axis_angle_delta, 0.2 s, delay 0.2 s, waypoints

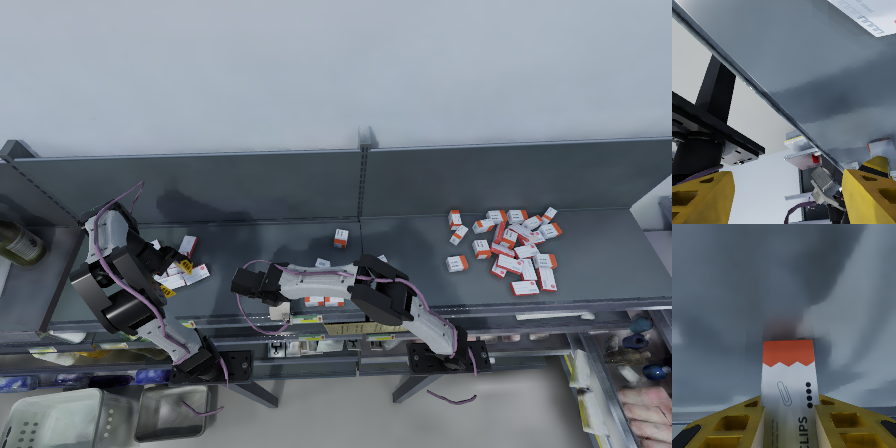R 222 127 38, 56 2 -83, -2 100 1, 19. L 190 384 125, -21 -41 -89, 87 -49 2, 56. Camera -178 -18 953, 54 -1 -84, -4 -100 -1

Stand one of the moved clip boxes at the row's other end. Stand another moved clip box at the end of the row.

right position: -0.3 -0.2 0.9; rotation: -0.49 -0.58 -0.65 0.3; gripper: 5.7
left position: -0.5 -0.4 0.2; rotation: -0.38 0.91 -0.17 2.0; gripper: 5.6
